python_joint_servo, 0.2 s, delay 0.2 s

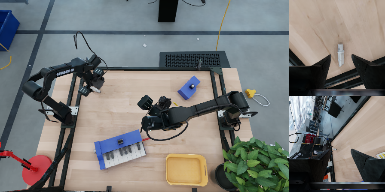R joints 13 110 90 -38 57 121, 43 5 212, 75 47 -46, -16 -54 -82, 54. L joints 59 89 51 -51 3 87, 209 329 51, -1 -4 -100, -88 48 -1, 55. Camera -293 -2 1013, 42 2 -91, 1 -100 -2
right.servo_j([0.222, 1.915, 1.568, -0.658, 0.988, 2.108])
right.gripper.move(0.054)
left.servo_j([1.030, 1.560, 0.886, -0.888, 0.048, 1.519])
left.gripper.move(0.055)

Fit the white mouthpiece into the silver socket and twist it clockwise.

right.gripper.move(0.055)
left.servo_j([1.093, 1.562, 0.860, -0.871, 0.041, 1.547])
